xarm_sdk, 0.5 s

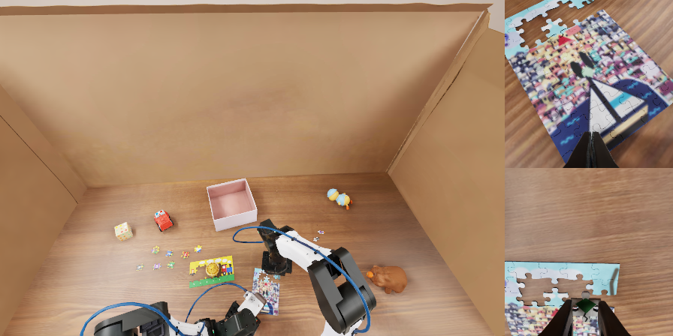R 262 -122 39, -3 3 -100, -18 -98 -2, 18. L 151 -41 16, 51 -51 -69, -71 -70 -1, 2. Camera -47 -32 909, 70 -3 -72, -6 -100 -1
right.set_servo_cartesian([262.1, -122.1, 39.5, -178.7, 2.0, -10.3])
right.set_gripper_position(159)
left.set_servo_cartesian([151.0, -41.4, 15.5, -179.4, -46.4, -45.8])
left.set_gripper_position(21)

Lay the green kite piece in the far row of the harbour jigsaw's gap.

right.set_servo_cartesian([260.0, -116.6, 26.5, -179.9, 1.4, -10.9])
right.set_gripper_position(155)
left.set_servo_cartesian([149.3, -37.6, 11.7, -178.7, -45.3, -46.2])
left.set_gripper_position(23)
